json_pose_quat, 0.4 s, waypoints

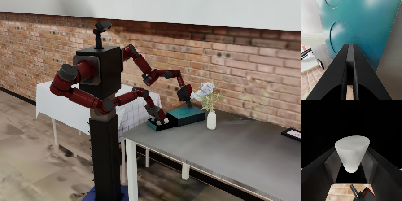R 436 52 35, 27 42 -87, -84 53 0, 32. L 587 293 89, 47 -40 -79, -60 51 -62, 0. Camera 991 -1676 856, -32 88 -34, 94 34 0
{"right": {"position": [0.436, 0.052, 0.035], "rotation": [0.227, -0.466, 0.846, 0.125], "gripper": 0.032}, "left": {"position": [0.587, 0.293, 0.089], "rotation": [0.137, -0.396, 0.858, -0.296], "gripper": 0.000}}

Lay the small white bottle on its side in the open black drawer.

{"right": {"position": [0.435, 0.052, 0.029], "rotation": [0.227, -0.465, 0.846, 0.127], "gripper": 0.051}, "left": {"position": [0.587, 0.293, 0.088], "rotation": [0.137, -0.396, 0.859, -0.296]}}
